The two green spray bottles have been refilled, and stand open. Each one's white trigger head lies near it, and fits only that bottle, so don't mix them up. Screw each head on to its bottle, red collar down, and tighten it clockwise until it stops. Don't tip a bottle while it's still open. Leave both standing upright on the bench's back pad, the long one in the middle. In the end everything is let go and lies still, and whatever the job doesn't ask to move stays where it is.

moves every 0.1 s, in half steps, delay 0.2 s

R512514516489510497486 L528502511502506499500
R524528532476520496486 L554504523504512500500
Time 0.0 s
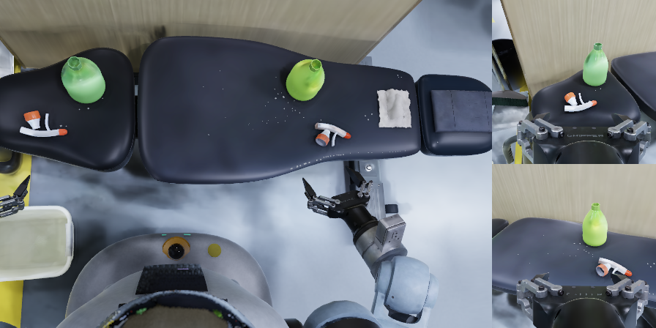C577 R575718290473559576595504530104e572677145 L414718288521558579597500474104e429682144

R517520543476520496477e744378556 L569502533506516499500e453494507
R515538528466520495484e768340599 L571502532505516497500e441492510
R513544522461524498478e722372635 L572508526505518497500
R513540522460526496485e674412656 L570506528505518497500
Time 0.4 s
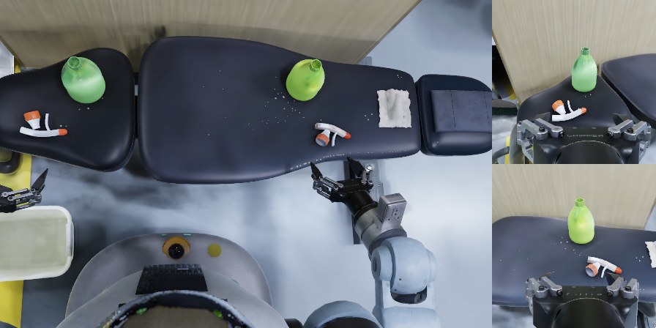C577 R580720297483567572598506517084e594670153 L424718293527556578594501467104e424683146

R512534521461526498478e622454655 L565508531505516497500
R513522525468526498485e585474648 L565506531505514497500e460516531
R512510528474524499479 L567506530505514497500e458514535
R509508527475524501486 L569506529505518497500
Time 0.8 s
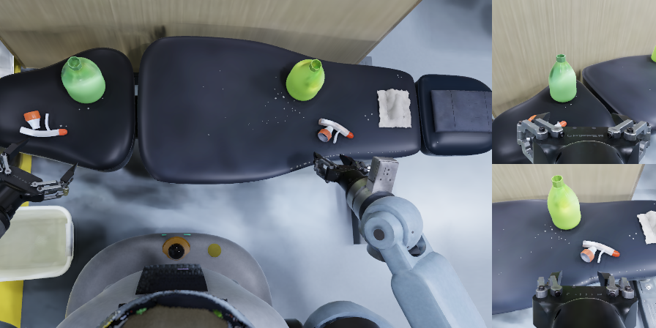C577 R582727301495583555600509496060e624653178 L438719299538552577590500456104e417685151

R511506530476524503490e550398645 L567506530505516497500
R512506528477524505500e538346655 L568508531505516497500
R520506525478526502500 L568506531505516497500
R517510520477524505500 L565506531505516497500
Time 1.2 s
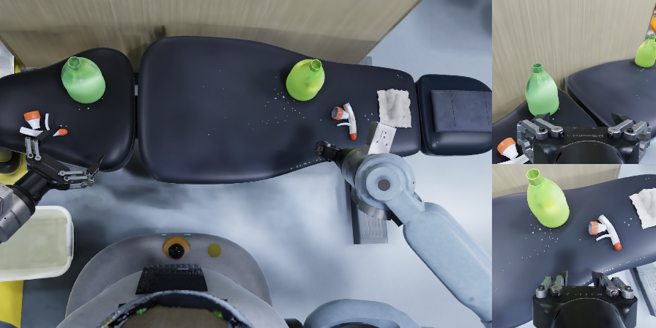C577 R582729306499592539597511476043e635640207 L452721304547548574584500446104e411690158

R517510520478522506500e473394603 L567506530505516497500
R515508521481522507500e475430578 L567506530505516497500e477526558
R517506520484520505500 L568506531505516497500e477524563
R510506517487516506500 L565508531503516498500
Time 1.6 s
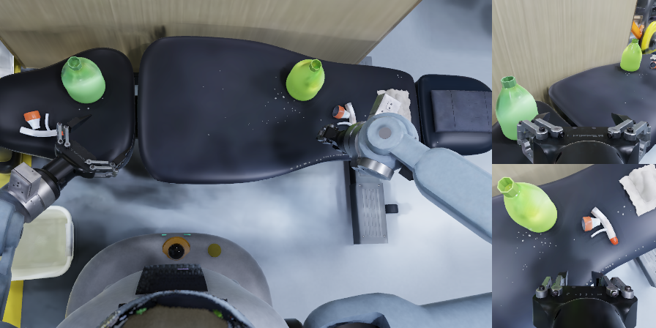C577 R583730310499597523590511458042e634613231 L466721310556545570578500437104e408696169

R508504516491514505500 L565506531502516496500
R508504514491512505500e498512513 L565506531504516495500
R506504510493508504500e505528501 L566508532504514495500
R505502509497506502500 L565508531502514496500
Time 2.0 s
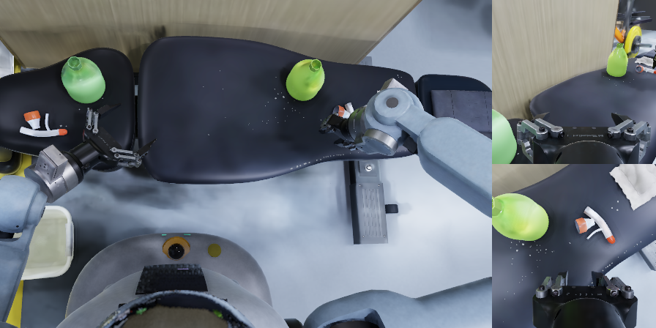C577 R584731312497599514584510447042e631609239 L479722316565541564570500428104e405701181

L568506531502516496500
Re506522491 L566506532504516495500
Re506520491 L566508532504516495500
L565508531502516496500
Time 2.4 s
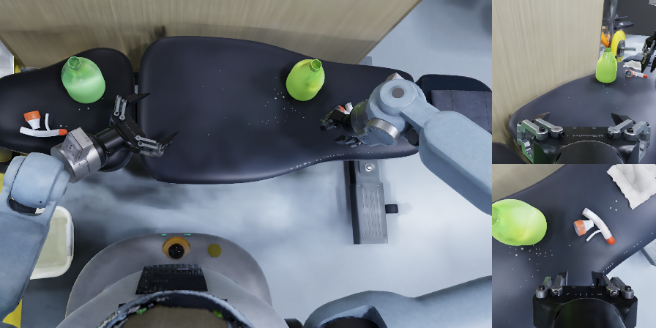C577 R585731313496599512583510445042e632613239 L493723322573537557562500421104e408707194

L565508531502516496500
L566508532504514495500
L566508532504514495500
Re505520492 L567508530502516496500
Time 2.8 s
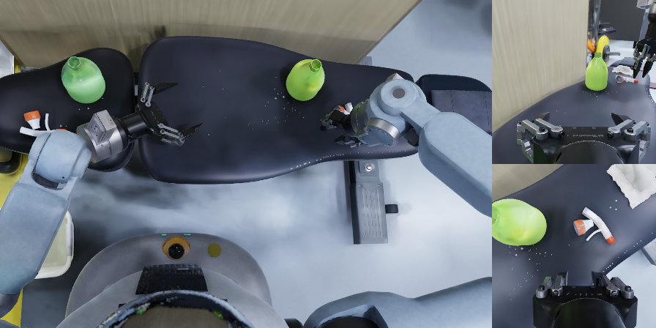C577 R585732313496599512582510444042e632615238 L506724328580533550552500415104e412710207

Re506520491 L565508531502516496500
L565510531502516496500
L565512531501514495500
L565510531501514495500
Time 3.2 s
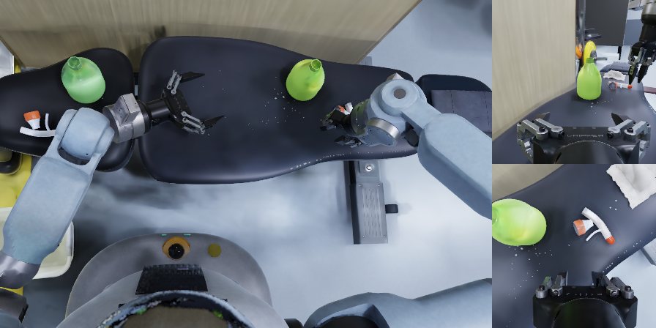C577 R585732313496599512582510444042e633617237 L520725334586529541543501409104e418712220

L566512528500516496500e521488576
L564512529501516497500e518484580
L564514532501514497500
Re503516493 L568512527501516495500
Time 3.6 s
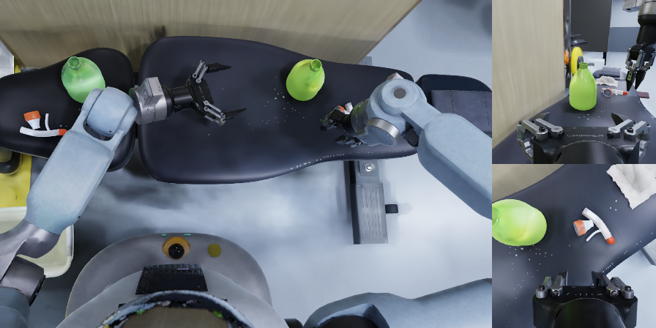C577 R585732313496599512582510444042e633618237 L534726339592525531532500405104e424711234

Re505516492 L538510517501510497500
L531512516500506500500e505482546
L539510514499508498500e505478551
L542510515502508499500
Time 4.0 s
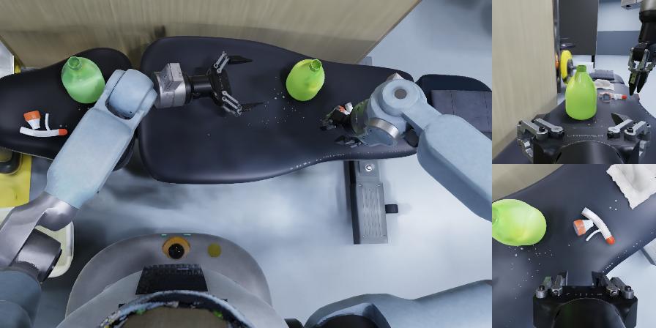C577 R585732313496599512582510444042e633619237 L545728343595522523524500403104e431709246

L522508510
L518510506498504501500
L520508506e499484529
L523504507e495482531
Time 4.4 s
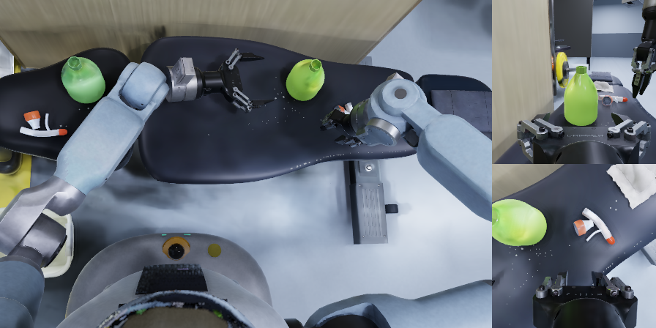C577 R585732313496599512582510444042e633619237 L551729345596521520520500402104e433705253

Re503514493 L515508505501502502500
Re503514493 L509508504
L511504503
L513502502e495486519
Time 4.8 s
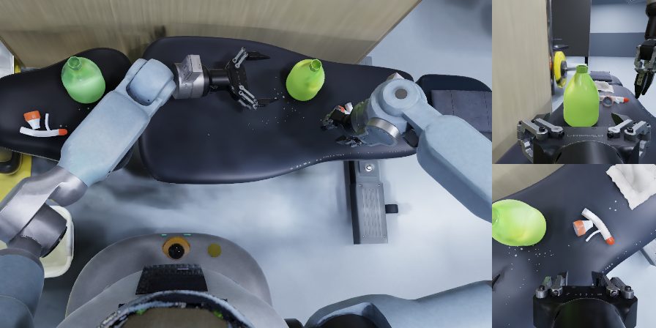C577 R585732313496599512582510444042e634621236 L555730346596521518519500402104e433703257

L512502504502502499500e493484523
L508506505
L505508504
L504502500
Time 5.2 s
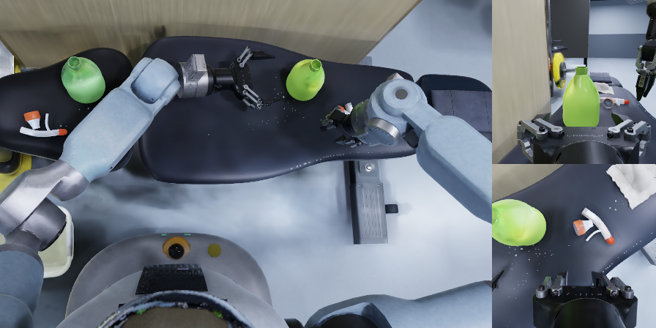C577 R585732313496599512582510444042e634621236 L557730347596520518518501402104e433701260

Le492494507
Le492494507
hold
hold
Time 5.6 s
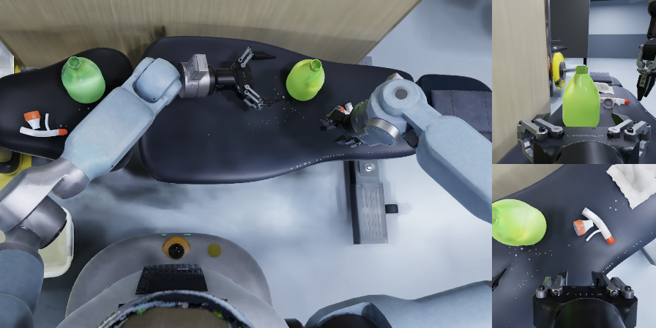C577 R585732313496599512582510444042e634621236 L558730347596520517518500402104e433701261

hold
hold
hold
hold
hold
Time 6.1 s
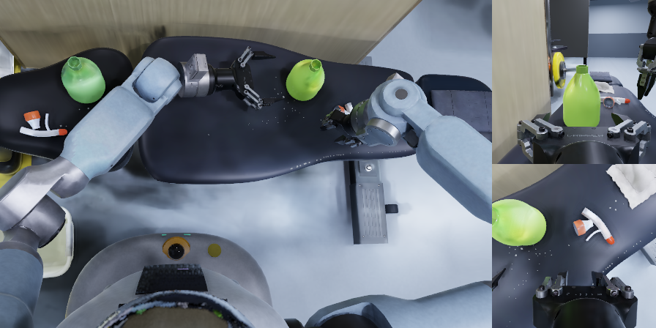C577 R585732313496599512582510444042e634622235 L558730347596520517517501402104e433700261

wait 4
R510494501506514506500
R520488502512528512500
R522486501517532516500
R518484503518530515500
R518484503515532514500
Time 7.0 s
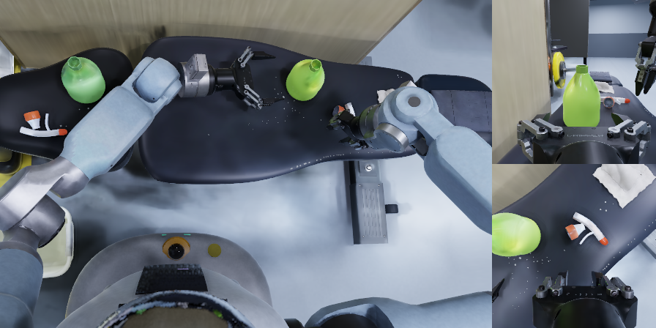C577 R589731313493598518574517435042e635624228 L558730347596520517518501402104e433700261

R518482506515532514500
R515484510513532513500
R513488511510532513500
R509492518505532511500
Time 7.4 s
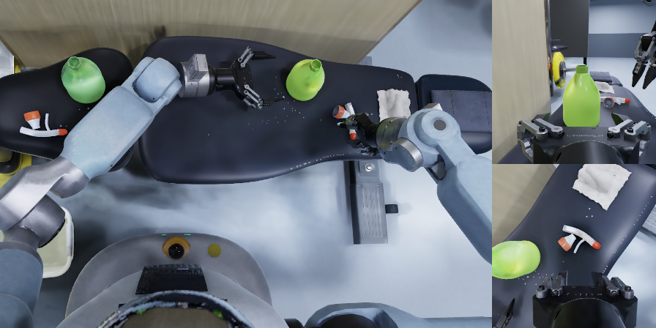C577 R594728314489595530554531422042e637630214 L558730347596520517518501402104e433700261

R508498521499532510500
R501502532494538513500e488610512
R495502543491542512500e484614531
R491504550489542513500e479614550
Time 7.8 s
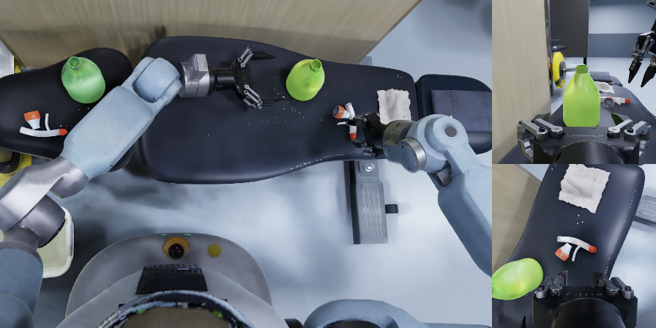C577 R597728315491594534535535413042e636638210 L558730347596520517518501402104e433700261

R488502554489540513500e472608559
R492498537495522508500
R499498526497518507500
R504504521494522506500
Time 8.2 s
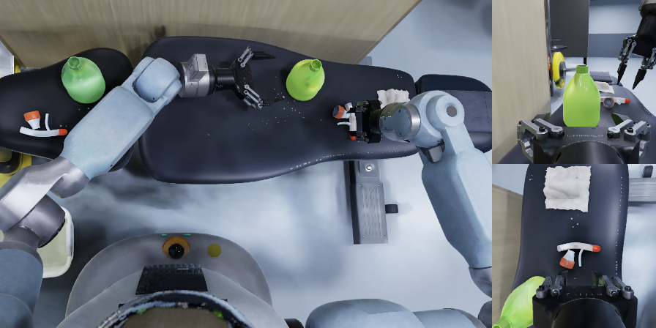C577 R597729322492595529509529405042e632657216 L558730347596520517518501402104e433700261

R502506522494522506500e478548530
R501500513495512503500e484536519
R498500513498510504500
R504500514498512504500
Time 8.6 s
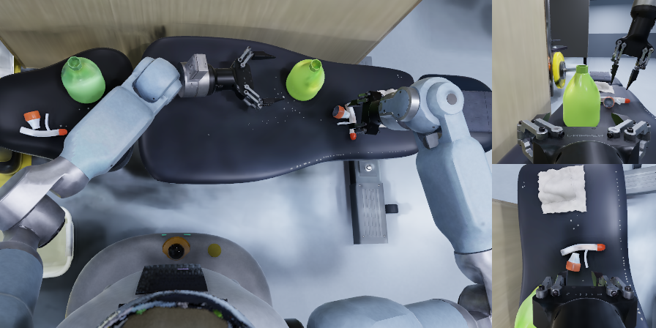C577 R597730325492596526495525403042e629664221 L558730347596520517518501402104e433700261

R500504512495514503500
R501502513495514503500
R499502514496514505500
R502502511497510502500
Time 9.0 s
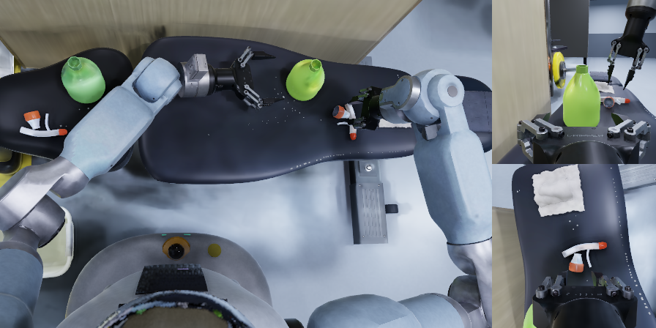C577 R597731327492597524486522404042e627667225 L558730347596520517518501402104e433700261

R500500504
hold
hold
hold
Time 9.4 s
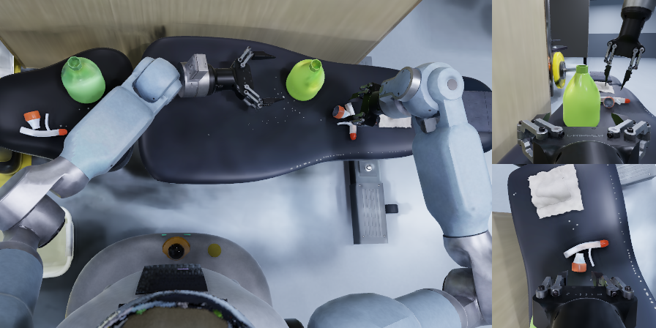C577 R597731329492597522480520404042e626669227 L558730347596520517518501402104e433700261

R502512503499498514500
R504526507500494528500
R512536509500498528500 L527504502500496500500
R509540506497500523500e473546502 L551510504500494500500
R500540507498500513500e470548509 L565510496499496498500e535492516
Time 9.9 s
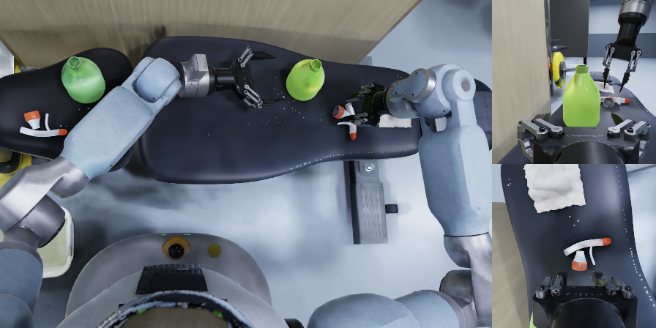C577 R597734329479595522482518403042e625671226 L558730348596521518519501402104e433700262

R494536509 L552512501e526488519
R492528507 L539512502499498503500
R496516505 L523506503
R499506503 L519506500
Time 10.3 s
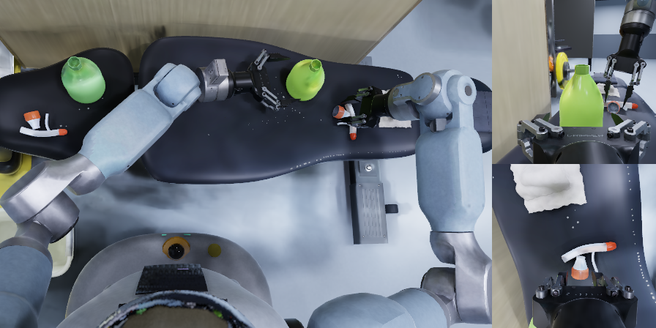C577 R597741331472594521480516403042e620678227 L569732349596520521522501402104e439699264

R500500504e488514503 L519508505e509486518
R499502503e488516503 L523504503e508482521
L517506501
L514504501
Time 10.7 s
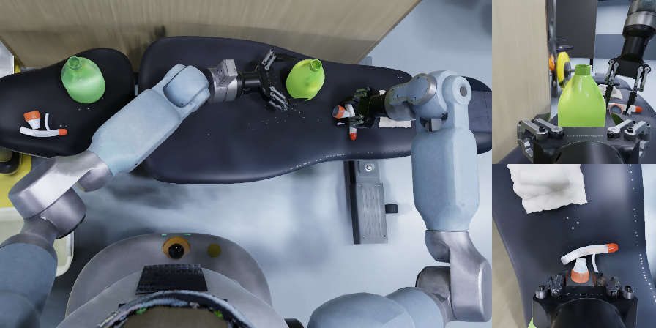C577 R596743331472594521480516403042e619680227 L573733349595520522523500403104e442698266

R500502500 L513502502
L513502502
L513502502e502486515
R500502500 L512502500e500484519
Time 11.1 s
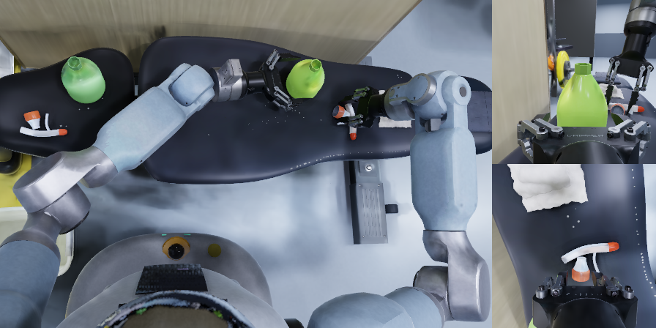C577 R596743331472594521480516403042e618681227 L576734350595520522522500403104e444696268

R501502502500500500460 L504504500501500502460
R501502502500500500460 L502504499501500502460
R501500502500500500469 L502502499500500500460
R498498501500500500470 L502500499500500500460
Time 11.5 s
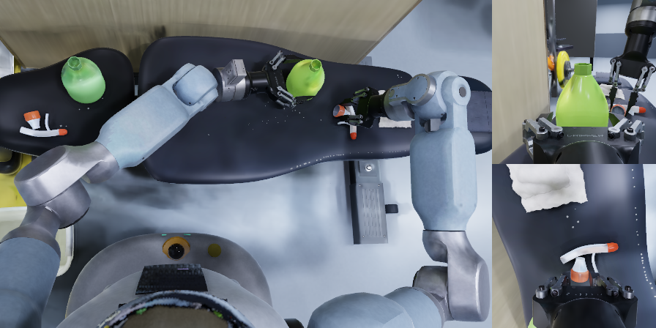C577 R596744331472594521480516403030e618681227 L577734350595520522523500403088e445694270

R498500501500500500470 L502500499500500500460
R500500500500500500470 L502500499500500500460
hold
hold
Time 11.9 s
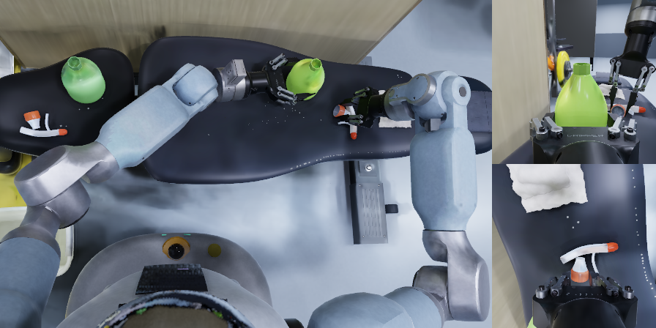C577 R596744331472594521480516403030e619680228 L577734350595520522523500403081e445694270

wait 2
R498464501499494498490
R497430502499490494490
R498430508501480486490
R496454505498470480490
R491472501496466479490
R498476504500466477490
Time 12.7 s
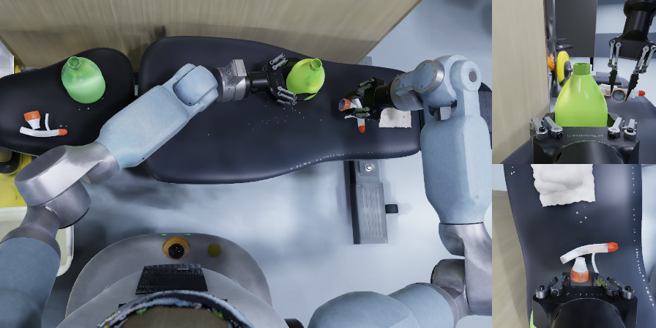C577 R595733332476595517491515402030e623671232 L577734350595520522523500403081e445694270

R497478502500466477490
R497480499500466477490
R500480500503466477490
R499482498505466478490
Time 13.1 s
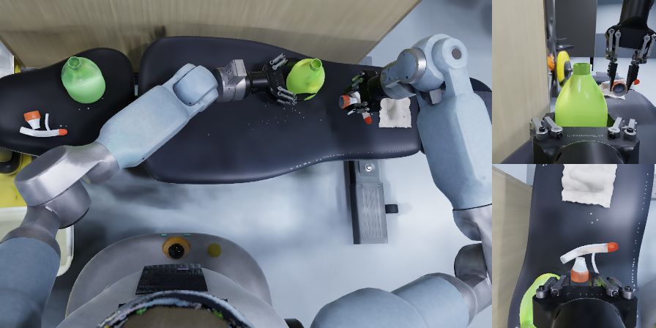C577 R594729333488599512518514403030e627660238 L577734350595520522523500403081e445694270

R499482498505466478490
R498482497506466480490
R499484498509466480490
R499484498511464479490
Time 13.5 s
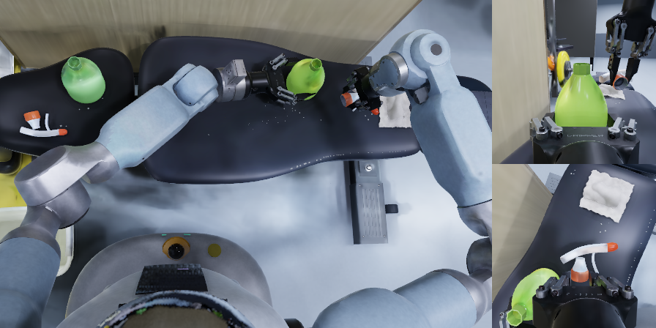C577 R594725333500599514543513410030e629654240 L577734350595520522523500403081e445694270

R495486496512464481490
R495488496510466482490
R497488495510466482490
R495488496514466485490e516460472
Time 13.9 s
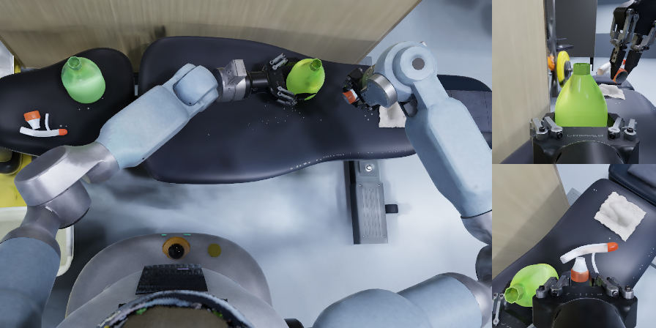C577 R595721334510597524565512425030e631650238 L577734350595520522523500403081e445694270

R497488495515466486490e518454464
R497486495514466485490
R495484499517466485490
R494488494516466488490
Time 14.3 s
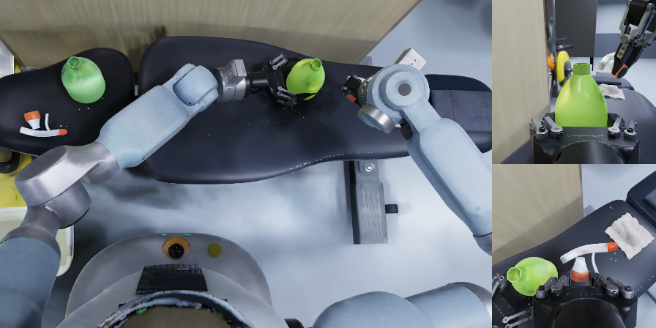C577 R594718334513592537582510444030e633644232 L577734350595520522523500403081e445694270

R494490494517466490490
R495490496517466490490
R494490494515466491490
R492488495516466492490
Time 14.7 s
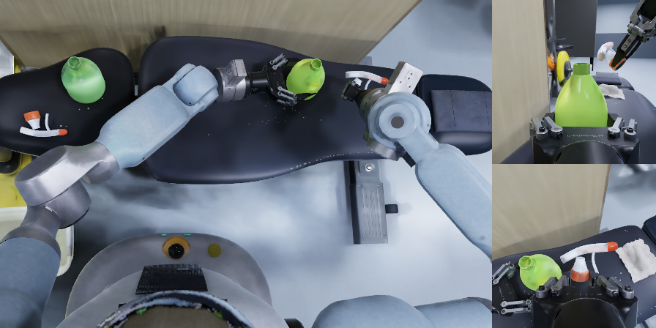C577 R593714336510584553594509468030e636635223 L577734350595520522523500403081e445694270

R493488497517468494490
R493490500519468496490
R493490500520468498490
R496490500518468499490
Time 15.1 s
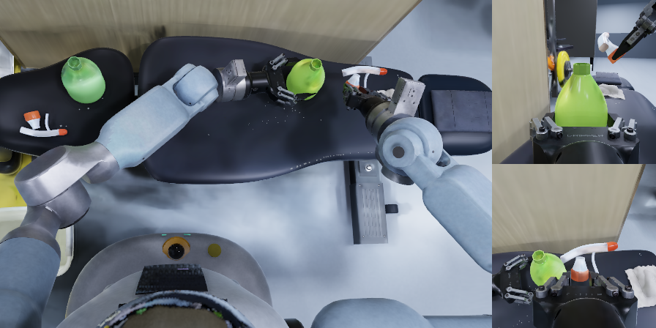C577 R591710337499575566600507494030e637625215 L577734350595520522523500403081e445694270

R499490503518468499490
R500488507519468500490
R500490507519470500490
R501490509520470502490
